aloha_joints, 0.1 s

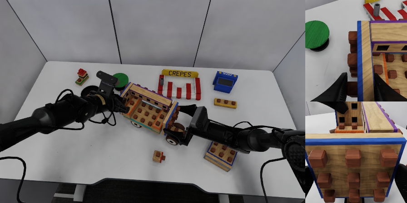R joints 12 111 -38 -61 -64 18, 333 -58 128, 39 89 -24, 92 -40 0, 95. L joints -24 91 -52 4 10 -3, 389 138 153, 64 -28 -71, -40 -91 0, 27. Camera 20 -8 695, 56 4 -83, 7 -100 0
[-0.422, 1.585, -0.907, 0.070, 0.167, -0.047, 0.27, 0.202, 1.933, -0.666, -1.068, -1.111, 0.322, 0.96]

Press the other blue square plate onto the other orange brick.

[-0.444, 1.586, -0.906, 0.105, 0.156, -0.093, 0.00, 0.224, 1.932, -0.679, -1.055, -1.118, 0.327, 0.55]
